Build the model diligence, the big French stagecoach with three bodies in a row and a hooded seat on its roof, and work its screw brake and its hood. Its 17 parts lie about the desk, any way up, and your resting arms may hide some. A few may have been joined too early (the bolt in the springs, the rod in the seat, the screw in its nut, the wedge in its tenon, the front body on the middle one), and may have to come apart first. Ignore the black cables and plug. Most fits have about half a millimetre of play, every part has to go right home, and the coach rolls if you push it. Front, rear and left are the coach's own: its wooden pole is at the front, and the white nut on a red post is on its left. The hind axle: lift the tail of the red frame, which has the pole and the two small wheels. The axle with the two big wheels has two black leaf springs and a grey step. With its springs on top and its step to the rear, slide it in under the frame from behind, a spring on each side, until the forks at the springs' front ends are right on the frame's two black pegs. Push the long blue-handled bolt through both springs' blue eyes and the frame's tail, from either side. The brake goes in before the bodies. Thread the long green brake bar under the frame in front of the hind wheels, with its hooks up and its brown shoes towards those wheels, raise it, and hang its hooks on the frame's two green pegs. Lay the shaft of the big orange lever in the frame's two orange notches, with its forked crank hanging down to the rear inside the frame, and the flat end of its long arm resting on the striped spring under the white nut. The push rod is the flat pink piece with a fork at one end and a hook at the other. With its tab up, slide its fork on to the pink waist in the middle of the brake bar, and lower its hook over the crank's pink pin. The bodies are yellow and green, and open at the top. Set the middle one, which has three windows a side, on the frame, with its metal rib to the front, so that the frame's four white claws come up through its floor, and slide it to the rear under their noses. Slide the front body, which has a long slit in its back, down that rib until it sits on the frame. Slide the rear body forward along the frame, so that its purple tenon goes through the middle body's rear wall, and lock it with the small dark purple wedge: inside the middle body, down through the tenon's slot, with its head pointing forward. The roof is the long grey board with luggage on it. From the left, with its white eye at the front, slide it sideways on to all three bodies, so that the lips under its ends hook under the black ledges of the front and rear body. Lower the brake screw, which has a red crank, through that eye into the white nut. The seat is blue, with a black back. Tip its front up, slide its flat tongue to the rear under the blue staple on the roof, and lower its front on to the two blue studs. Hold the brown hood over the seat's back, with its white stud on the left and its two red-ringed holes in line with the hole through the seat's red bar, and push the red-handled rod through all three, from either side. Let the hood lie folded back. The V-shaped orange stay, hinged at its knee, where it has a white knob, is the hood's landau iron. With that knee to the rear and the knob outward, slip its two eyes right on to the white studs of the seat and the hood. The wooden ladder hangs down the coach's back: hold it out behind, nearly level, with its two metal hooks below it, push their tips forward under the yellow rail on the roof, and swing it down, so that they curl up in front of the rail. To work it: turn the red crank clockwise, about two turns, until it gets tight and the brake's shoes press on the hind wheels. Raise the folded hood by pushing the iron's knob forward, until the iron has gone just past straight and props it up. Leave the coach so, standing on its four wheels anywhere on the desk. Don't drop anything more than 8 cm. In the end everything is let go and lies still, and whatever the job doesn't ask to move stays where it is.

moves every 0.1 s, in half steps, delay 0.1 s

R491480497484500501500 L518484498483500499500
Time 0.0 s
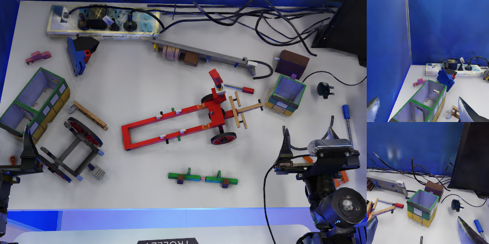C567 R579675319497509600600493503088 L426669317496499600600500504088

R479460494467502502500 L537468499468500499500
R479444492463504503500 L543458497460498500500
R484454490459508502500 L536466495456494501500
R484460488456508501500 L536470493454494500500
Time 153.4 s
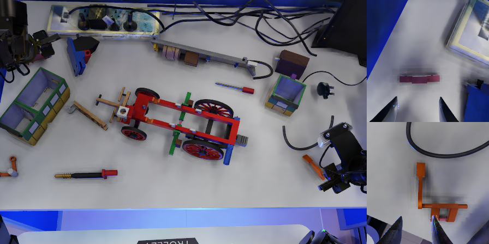C567 R600701303488596525589500545034 L420702380486586549591492540046

hold
R499514504
R497528509
R497534511
R497528511503502501500
R499522509
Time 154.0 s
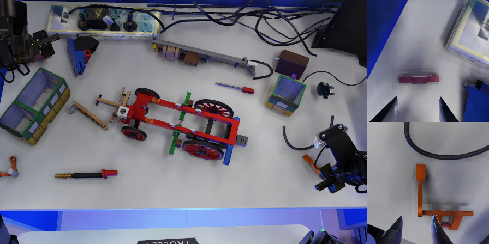C567 R600706304487596524590501545034 L420702380486586549591492540046

R498514507
R498512507
R496514508
R496516508
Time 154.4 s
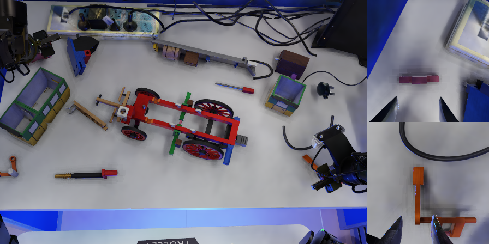C567 R599709305487596524590501544034 L420702380486586549591492540046

R496514508
R498514507
R497510505
R499504503
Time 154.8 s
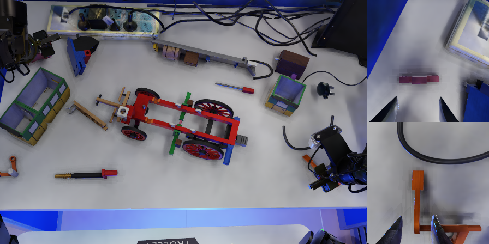C567 R599711306487596525590501544034 L420702380486586549591492540046

hold
hold
hold
R499502503500498500466
R498502501500498500466
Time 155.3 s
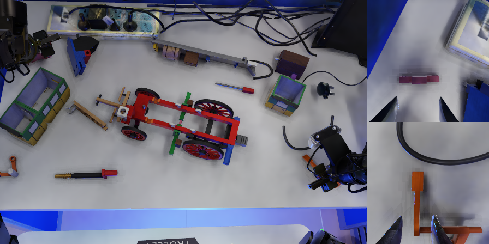C567 R599711306487596525590501544019 L420702380486586549591492540046

R498500501500498500481
R500500500500500500495
R500500500500500500495
R500500500500500500495
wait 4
R500470500
R500440500
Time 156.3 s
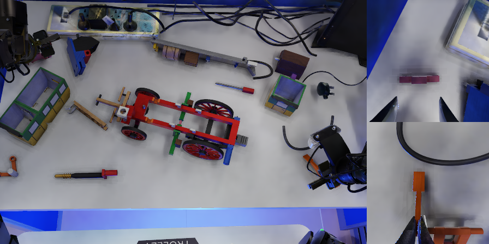C567 R599710306487596524590501544006 L420702380486586549591492540046

R463430509503492503495
R426440511504482507495
R415456510503482510495
R425464513502486508495
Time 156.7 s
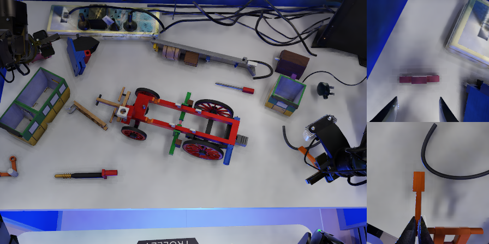C567 R589698308483595526584501554006 L420702380486586549591492540046

R430468516504486507495
R453476511504492505495
R453476511504492505495
R442474514504490505495
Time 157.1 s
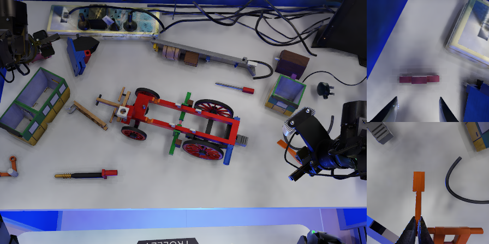C567 R577694310477594526579502561006 L420702380486586549591492540046

R432470517504486507495
R456478514504492505495
R454480514504492505495
R440478517504488505495
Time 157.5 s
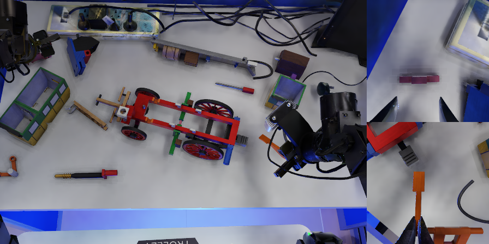C567 R567690312472593525573504568006 L420702380486586549591492540046

R429472522506486506495
R454480519506492505495
R454482519506492505495
R441482519506488505495
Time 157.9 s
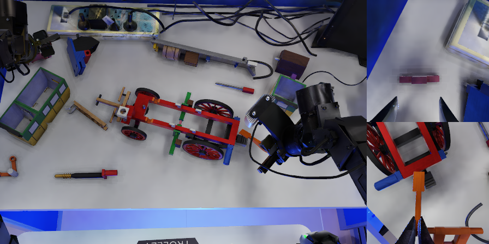C567 R556687314467591524567505575006 L420702380486586549591492540046

R428478523508486506495
R452482519508492504495
R452484519508492504495
R440484521508488506495
